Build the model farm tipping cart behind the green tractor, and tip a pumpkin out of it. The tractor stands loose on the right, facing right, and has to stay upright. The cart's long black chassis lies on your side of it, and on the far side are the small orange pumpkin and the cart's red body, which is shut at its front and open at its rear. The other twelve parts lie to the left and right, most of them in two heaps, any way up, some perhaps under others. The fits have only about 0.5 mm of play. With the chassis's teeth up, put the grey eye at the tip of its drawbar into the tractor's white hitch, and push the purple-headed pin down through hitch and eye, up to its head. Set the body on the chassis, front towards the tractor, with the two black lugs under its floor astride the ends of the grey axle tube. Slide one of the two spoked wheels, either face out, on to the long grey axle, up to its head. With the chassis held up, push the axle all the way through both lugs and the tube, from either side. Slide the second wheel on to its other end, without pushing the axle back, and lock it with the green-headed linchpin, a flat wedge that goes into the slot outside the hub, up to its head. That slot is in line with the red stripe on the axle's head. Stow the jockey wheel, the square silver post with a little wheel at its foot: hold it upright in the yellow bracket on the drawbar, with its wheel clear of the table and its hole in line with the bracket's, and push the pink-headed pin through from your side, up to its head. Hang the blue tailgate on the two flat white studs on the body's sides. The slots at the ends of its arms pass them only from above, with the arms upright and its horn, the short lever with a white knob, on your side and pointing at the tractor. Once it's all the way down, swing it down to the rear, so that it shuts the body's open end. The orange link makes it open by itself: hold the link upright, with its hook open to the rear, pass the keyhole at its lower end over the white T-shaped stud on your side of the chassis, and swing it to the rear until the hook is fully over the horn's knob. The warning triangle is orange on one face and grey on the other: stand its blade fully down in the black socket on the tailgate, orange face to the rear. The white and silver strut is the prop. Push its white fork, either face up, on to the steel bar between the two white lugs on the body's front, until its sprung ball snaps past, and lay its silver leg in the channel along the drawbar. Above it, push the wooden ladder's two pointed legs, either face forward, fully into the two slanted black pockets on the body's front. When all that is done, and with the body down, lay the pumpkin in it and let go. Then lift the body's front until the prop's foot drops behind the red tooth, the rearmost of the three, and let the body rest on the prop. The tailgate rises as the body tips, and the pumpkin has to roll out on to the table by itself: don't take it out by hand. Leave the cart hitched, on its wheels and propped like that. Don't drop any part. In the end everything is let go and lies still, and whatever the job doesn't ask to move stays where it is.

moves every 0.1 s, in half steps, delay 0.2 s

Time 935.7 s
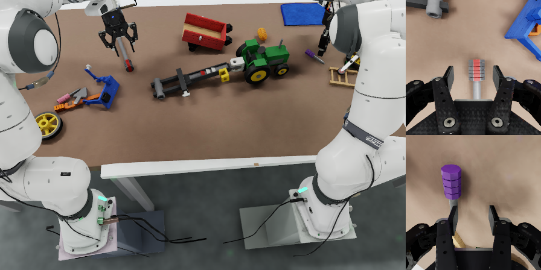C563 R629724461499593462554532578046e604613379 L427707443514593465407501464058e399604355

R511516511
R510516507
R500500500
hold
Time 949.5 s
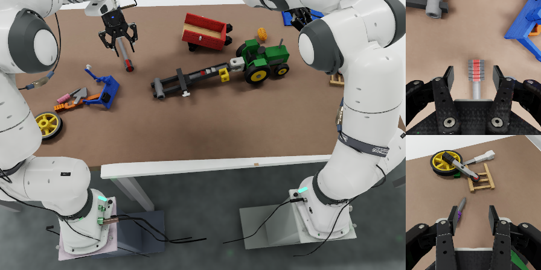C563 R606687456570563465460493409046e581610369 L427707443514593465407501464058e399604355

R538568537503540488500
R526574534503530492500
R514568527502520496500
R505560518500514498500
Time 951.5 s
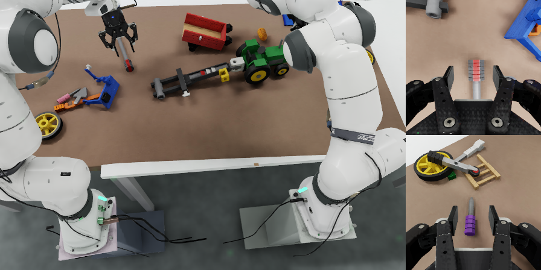C563 R615705461562558447435500424046e581631386 L427707443514593465407501464058e399604355

R496502502
R492496499
R492494497
R496494496
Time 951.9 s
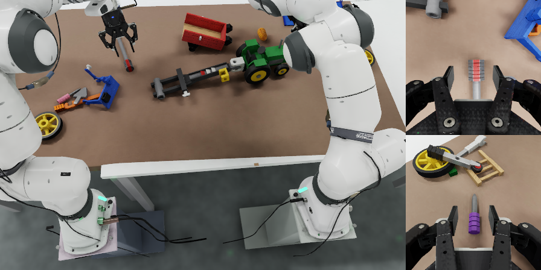C563 R615707462562558447434500425046e582633387 L427707443514593465407501464058e399604355

R500494494
R501496492
R501496492
R501496492
R501496492
R500496494
R500496494
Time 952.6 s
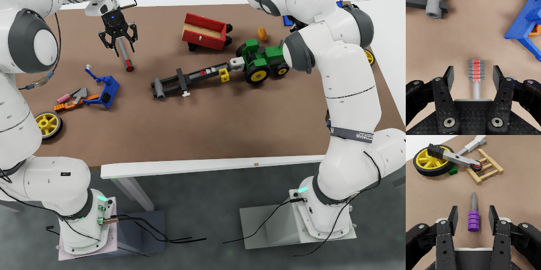C563 R615707462561558447434500424046e582633387 L427707443514593465407501464058e399604355

R500496496
R500496496
R502498496
hold
hold
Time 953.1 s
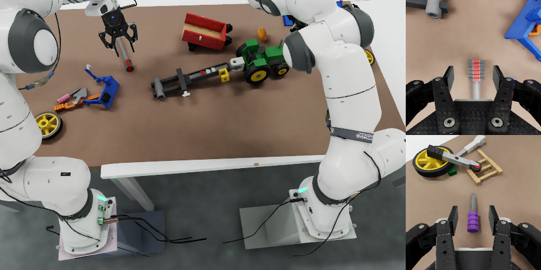C563 R615706462561558447434500425046e582633387 L427707443514593465407501464058e399604355

hold
hold
hold
hold
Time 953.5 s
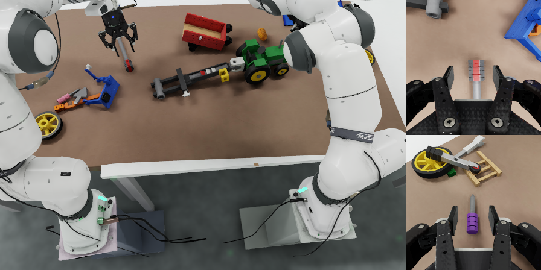C563 R615706461561558446434500425046e582632387 L427707443514593465407501464058e399604355

R500502504
R500500504
R500508504504498502500
R502514502508498507500
R502528498513500513500
R503538492517500519500
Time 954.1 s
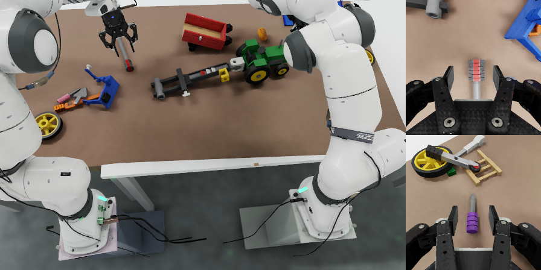C563 R615707462561559448435500424046e582631386 L427707443514593465407501464058e399604355

R503544486515502521500
R505546482513502521500
R505544480509502517500
R507544482505502510500
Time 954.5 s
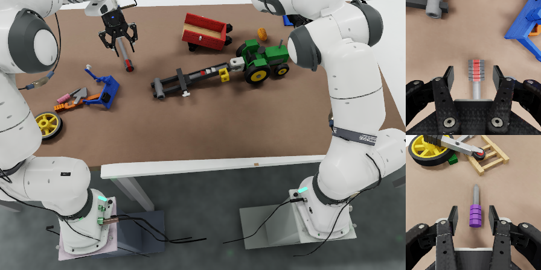C563 R616713462557568453435501424046e584626384 L427707443514593465407501464058e399604355

R505532486502504506500
R505528492
R504524496
R506524500
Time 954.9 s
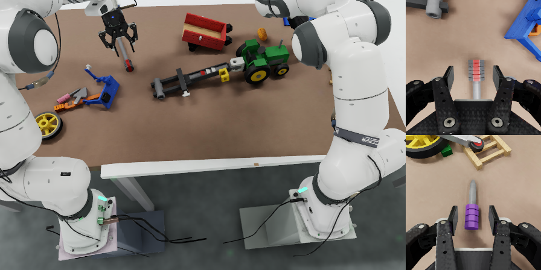C563 R616718460555570454435501424046e585622382 L427707443514593465407501464058e399604355

R506520502
R506520502
R506522504
R506520504
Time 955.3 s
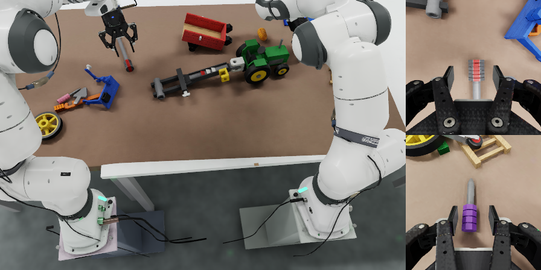C563 R617721459554570454435501424046e585622382 L427707443514593465407501464058e399604355

R506520504
R506520504
R506518506
R505514508
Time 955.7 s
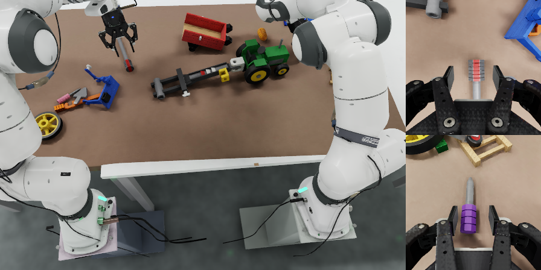C563 R617722458554570454435501424046e585622382 L427707443514593465407501464058e399604355

R505512508
R503510510
R503510510
R503510508
R505508510
R503508508
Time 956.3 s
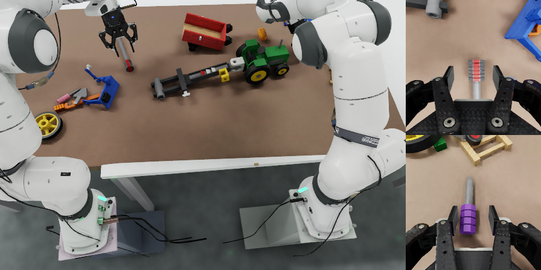C563 R617723458554571454434500424046e585623382 L427707443514593465407501464058e399604355

R501506508
R499504508
R497502508
R497500508
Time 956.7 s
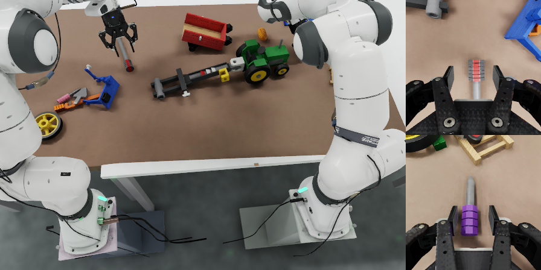C563 R618724458552572454434500425046e585623382 L427707443514593465407501464058e399604355

R500498504
hold
R502496498
R502496496
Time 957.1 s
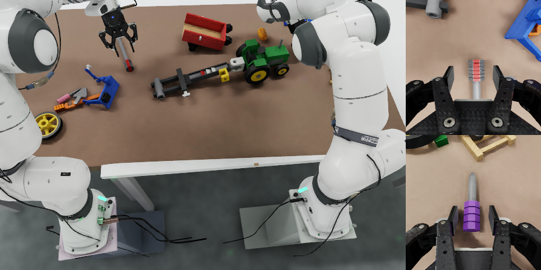C563 R618725460553572454434501425046e585624383 L427707443514593465407501464058e399604355

R502496496
R502496496
R502496496
hold
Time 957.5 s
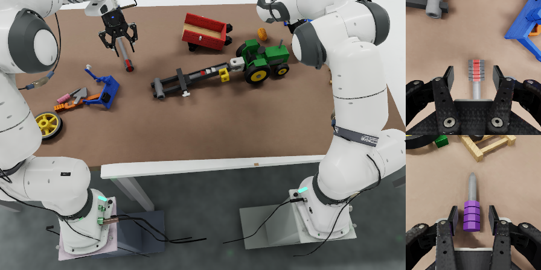C563 R618725459553571454434501425046e585624383 L427707443514593465407501464058e399604355

hold
hold
R500498500500498502460
R500498500500498500460
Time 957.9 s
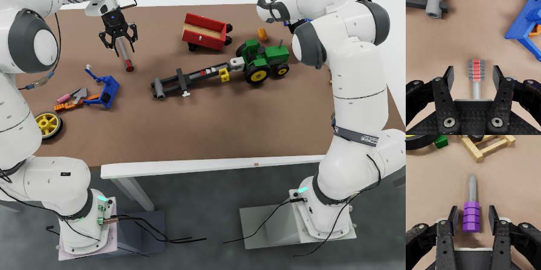C563 R618725459553571454434500425046e585624383 L427707443514593465407501464058e399604355

R500498500502500500460
R500498500502500500470
R500498500502500500478
R500498500502500500478
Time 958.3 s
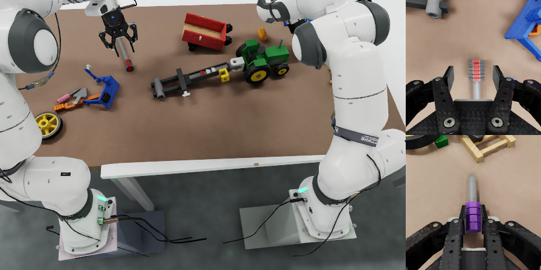C563 R618724459553571454434500425022e585624383 L427707443514593465407501464058e399604355

R500498500502500500478
hold
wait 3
R498490498
R498482496
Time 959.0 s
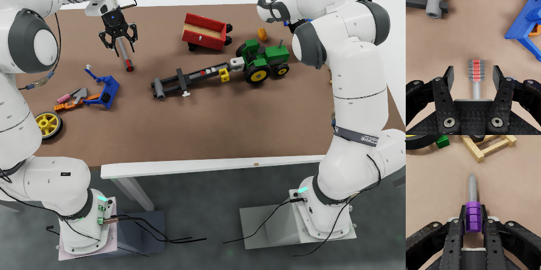C563 R618724460553571454434500425022e585624383 L427707443514593465407501464058e399604355

R498460496
R498442494
R491418487499498508490
R483402485499496516490
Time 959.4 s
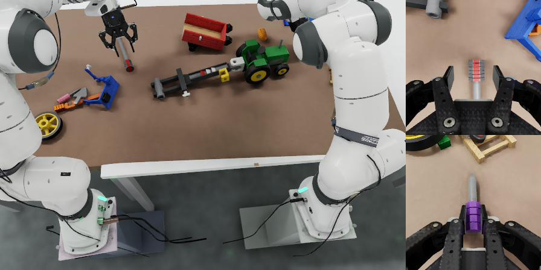C563 R618721460552573455434501425022e586622382 L427707443514593465407501464058e399604355

R467386480500494528490
R456380471500492538490
R450376467503490546490
R448378463503488550490
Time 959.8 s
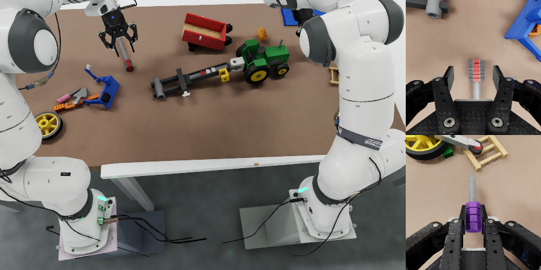C563 R614706461545579458436495423022e588614376 L427707443514593465407501464058e399604355

R448384463505488550490
R450392463505488548490
R456410467505488542490
R462426469504488536490
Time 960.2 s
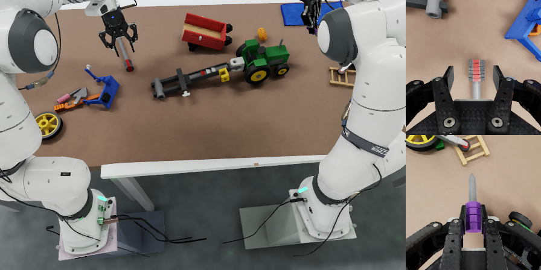C563 R607689459528588463442485420022e593605368 L427707443514593465407501464058e399604355

R470446474502490528490
R473460476501492522490
R479472479501494518490
R481478481499494514490
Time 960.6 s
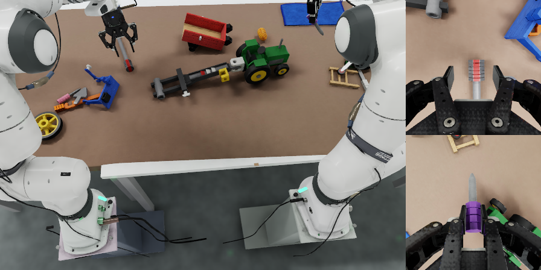C563 R601676456512594469450479416022e597598360 L427707443514593465407501464058e399604355

R487484483499496512490
R489486483497496510490
R493492484498496506490
R495496484496496504490
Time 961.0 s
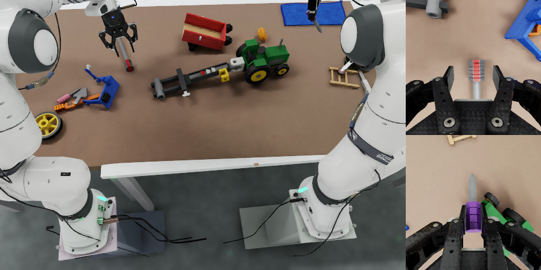C563 R599673456508595470452478415022e598597358 L427707443514593465407501464058e399604355

R495500486
R497500486
R499500486
R499500486
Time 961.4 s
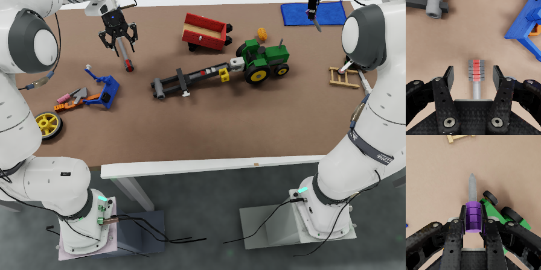C563 R598672456507595471453477415022e599596357 L427707443514593465407501464058e399604355

R501500490
R501500492
R500500496
hold
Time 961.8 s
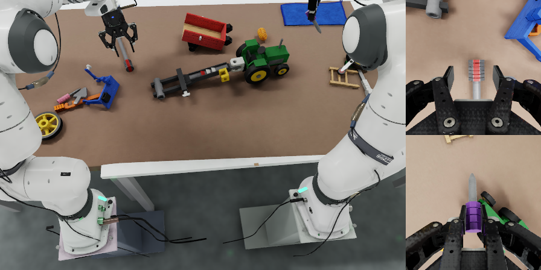C563 R598672454506595469454475415022e599596357 L427707443514593465407501464058e399604355

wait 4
R488500497504500504490
R476500492505498508490
R447500485509496519490
R423500481512492527490
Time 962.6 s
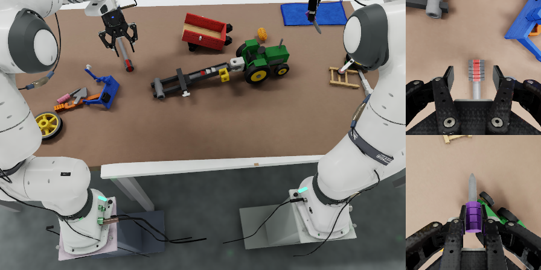C563 R597672453505595469455474415022e599595356 L427707443514593465407501464058e399604355

R431500482512494525490
R425500479514492527490
R419502477516492529490
R419504479516492529490
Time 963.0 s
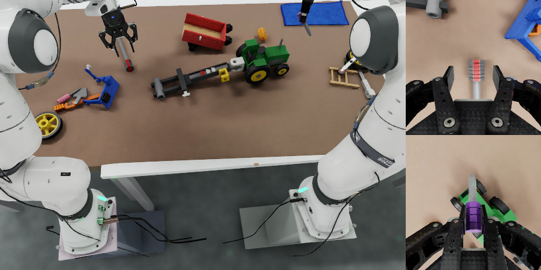C563 R589672451496596472460473412022e600593352 L427707443514593465407501464058e399604355

R413504474518492529490
R410504472518492531490
R415502474518492529490
R413502474520492529490
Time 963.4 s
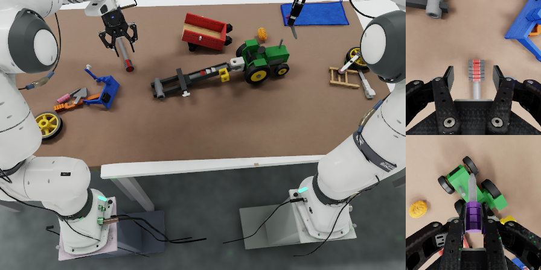C563 R577672448483596478468474409022e602590345 L427707443514593465407501464058e399604355

R411500474522492529490
R417500477520494527490
R415502474520494529490
R411502474522492529490
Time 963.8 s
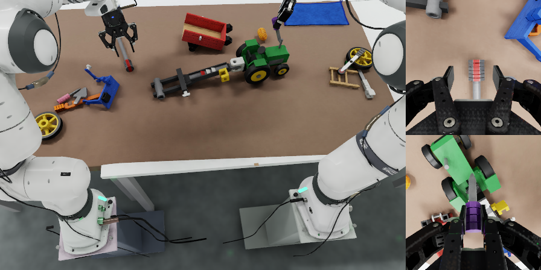C563 R562672443469594486477478405022e604587337 L427707443514593465407501464058e399604355

R419502479520494527490
R417508479522494527490
R415512478524494530490
R425514481522494527490
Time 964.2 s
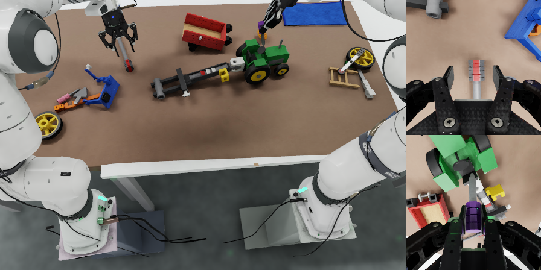C563 R549673439457590493484484403022e605586330 L427707443514593465407501464058e399604355

R433524482522496526490
R441526484521496523490
R454520491517498519490
R464522494515498515490
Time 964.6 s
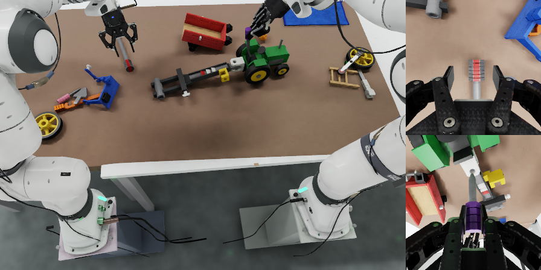C563 R538677436445584499489492401022e606586327 L427707443514593465407501464058e399604355

R470520498513500515490
R474514502513500513490
R480516503509500509490
R486514505508502507490
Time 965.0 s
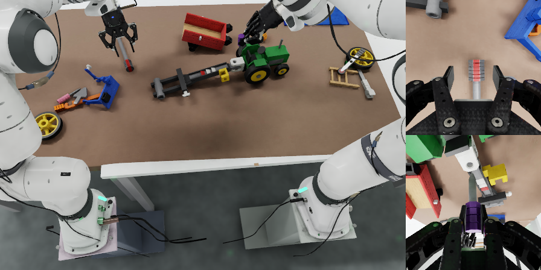C563 R534682434440580503491497400022e606585326 L427707443514593465407501464058e399604355

R487512509508502507490
R489506511506502504490
R489508511506502504490
R489508513
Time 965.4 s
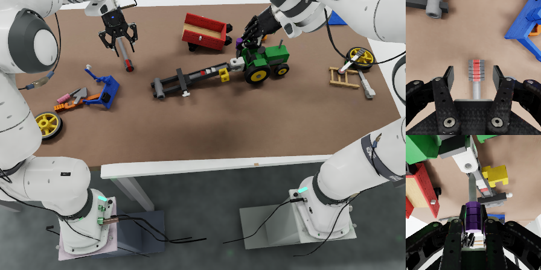C563 R533684433439579504492499400022e606585326 L427707443514593465407501464058e399604355

R489508515
R491510515
R491510517
R491506517
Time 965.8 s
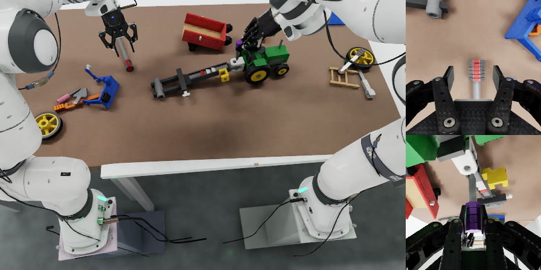C563 R533686432438578504492499400022e606585326 L427707443514593465407501464058e399604355

R489504519
R489502519
R489502519
R489502519
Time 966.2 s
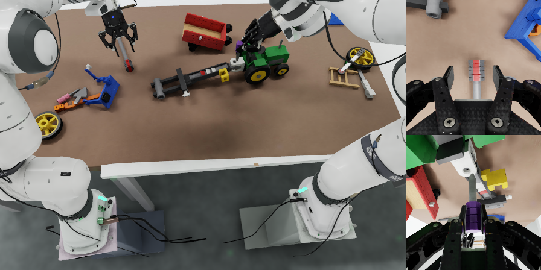C563 R533686432438578504492499400022e606585326 L427707443514593465407501464058e399604355

R491504517
R493504514
R497504512
R499500512
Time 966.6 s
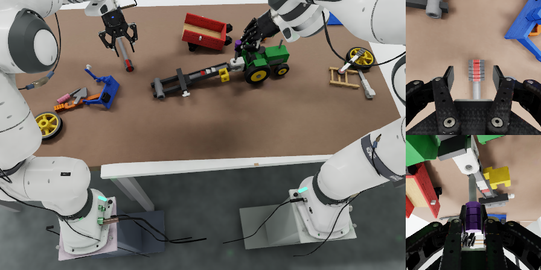C563 R532686433437578506491501400022e605585326 L427707443514593465407501464058e399604355

R499496510
R499496508
R498496502
hold
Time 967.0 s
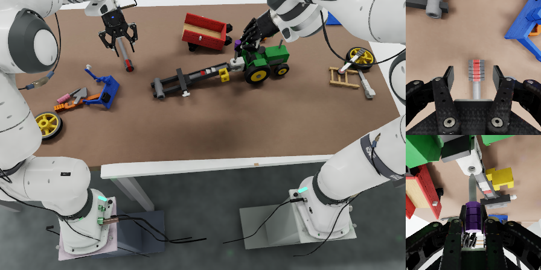C563 R532687435438578507490501400022e605586328 L427707443514593465407501464058e399604355

R498498496
R500500496
hold
hold
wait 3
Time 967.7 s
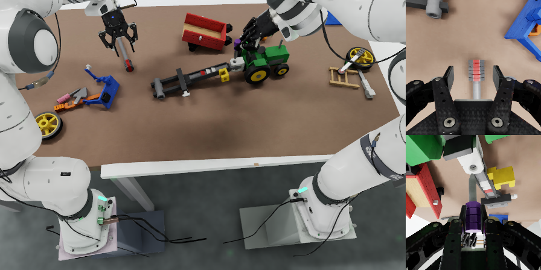C563 R532687435437578507491501400022e605586328 L427707443514593465407501464058e399604355

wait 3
R500500500
R500502500498500498490
R498504500
R498508502
R498512502
R498516504
R498518504
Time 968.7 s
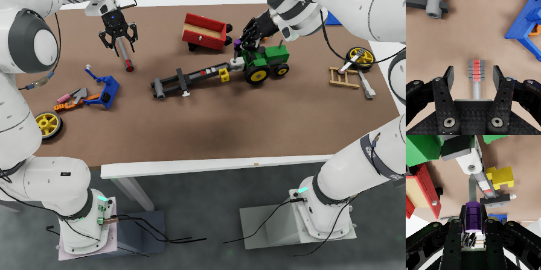C563 R532687434437578506491500400022e605586328 L427707443514593465407501464058e399604355

R498518504
R498518504
R498520506
R498522506
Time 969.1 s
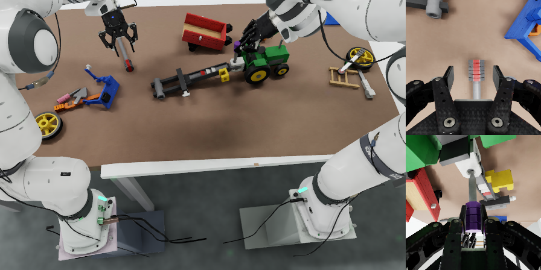C563 R532689434438578505491499400022e604586329 L427707443514593465407501464058e399604355

R500526506
R500528506
R502532506
R502536504
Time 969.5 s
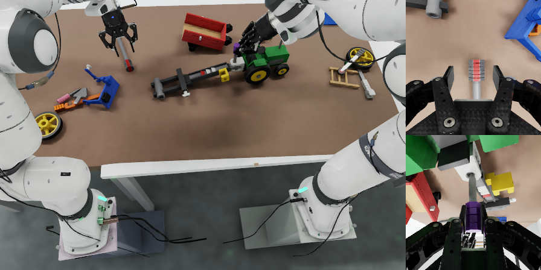C563 R531691434437578504491499400022e603586331 L427707443514593465407501464058e399604355

R502538502
R500536500
R500532500
R500530500
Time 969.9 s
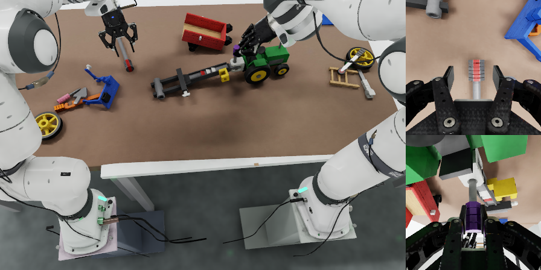C563 R532695435437578504491499400022e602587333 L427707443514593465407501464058e399604355

R500528500
R500524498
R500522498
R500520498
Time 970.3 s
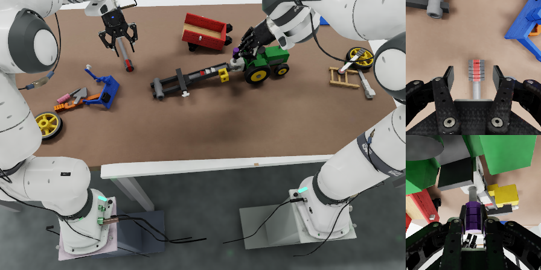C563 R532698435437578504492498400022e601587335 L427707443514593465407501464058e399604355

R500516498
R500514498
R500512498
R500510498
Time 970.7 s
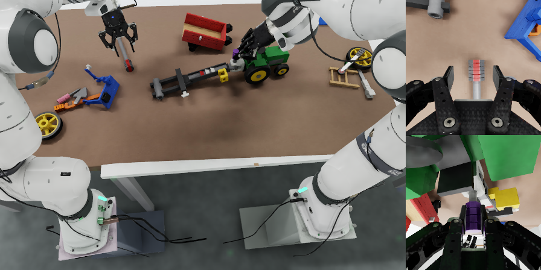C563 R532699435437578504492498400022e600587335 L427707443514593465407501464058e399604355

R500508498
R500506498
hold
hold
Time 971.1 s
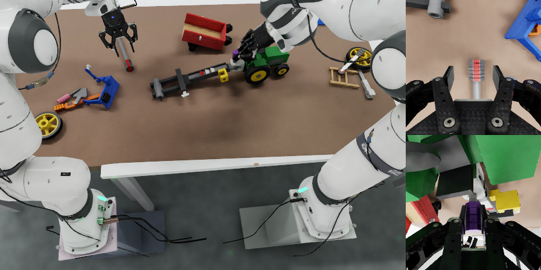C563 R532700435438578505491500400022e600587335 L427707443514593465407501464058e399604355

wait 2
R502502498
R502504498
R502510498
R502514498
R502516498
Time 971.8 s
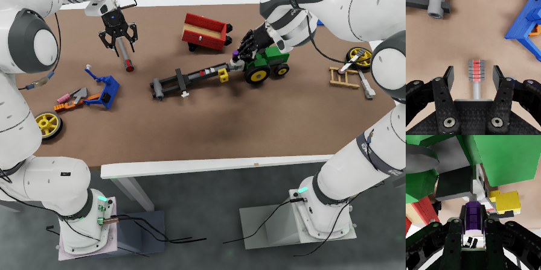C563 R532701435438578506491500400022e600587335 L427707443514593465407501464058e399604355

R502518500
R502518500
R502516500
R502516500
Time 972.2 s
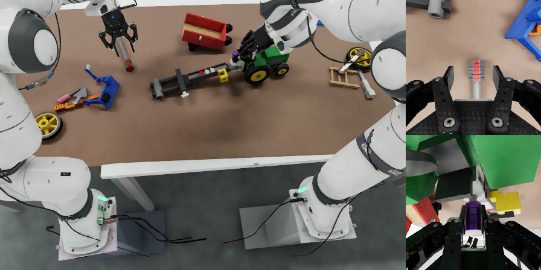C563 R532701435437578506490500400022e600587335 L427707443514593465407501464058e399604355

R502516500
R502516500
R502516500
R502514500
R502510500
R500504500
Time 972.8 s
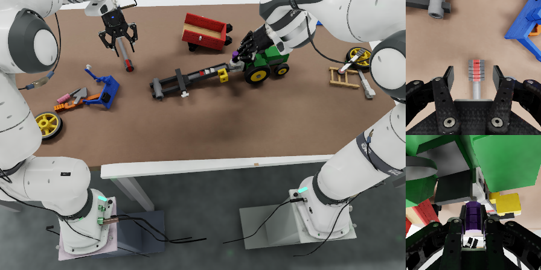C563 R532702435438578506490500400022e600587336 L427707443514593465407501464058e399604355

hold
R500494500
R500494500
R500494500
